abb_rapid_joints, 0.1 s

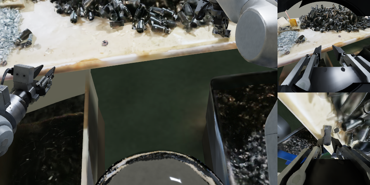R joints -134 -83 46 34 70 -35 -69, 691 -296 16, 4 -23 -97, 86 -49 15, 25. L joints 0 -8 47 -116 -83 9 -15, 583 278 80, 87 -31 -38, -34 -94 0, 39. Camera 0 0 854, 51 1 -86, -10 -99 -7
T_ROB_R: MoveAbsJ [-134.3,-82.9,46.4,34.1,70.0,-35.3,-69.2], vmax, fine, tool0;
T_ROB_R: g_MoveTo 25.1;
T_ROB_L: MoveAbsJ [-0.1,-8.4,46.5,-115.7,-82.6,8.7,-14.5], vmax, fine, tool0;
T_ROB_L: g_MoveTo 39.5;

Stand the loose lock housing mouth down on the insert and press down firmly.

T_ROB_R: MoveAbsJ [-133.0,-82.2,47.1,36.2,70.7,-36.1,-67.4], vmax, fine, tool0;
T_ROB_R: g_MoveTo 0.0;
T_ROB_L: g_MoveTo 39.9;
